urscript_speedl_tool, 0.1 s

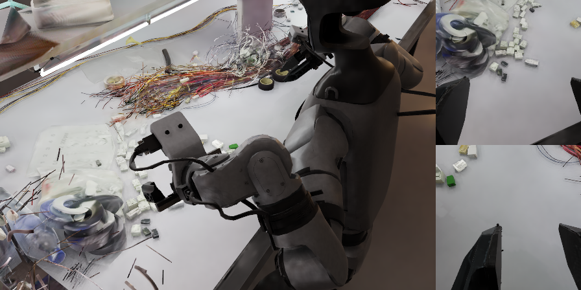R 175 529 950, -76 65 -6, -5 2 100, 45. L -68 434 460, -43 60 68, 81 -7 58, 80. Camera 656, 0 63 78, 100 0 0

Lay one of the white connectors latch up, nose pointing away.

speedl(in_tool([0.153, -0.048, 0.233, 0.68, -1.04, -1.00]), a=5) # right
rq_move(112) # right
speedl(in_tool([0.000, 0.000, 0.000, 0.00, 0.00, 0.00]), a=5) # left
rq_move(0) # left
